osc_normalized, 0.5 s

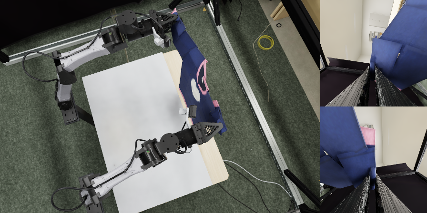R 608 -165 483, 99 0 10, -10 -13 99, 12. L 613 275 473, 100 1 5, 5 -14 -99, 12. Camera 383 -209 1218, 8 23 -97, 94 -33 0

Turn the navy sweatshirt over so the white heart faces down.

[0.006, 0.000, -0.001, -0.005, -0.007, -0.007, 1.00, 0.008, 0.001, -0.012, 0.000, 0.000, 0.000, 1.00]
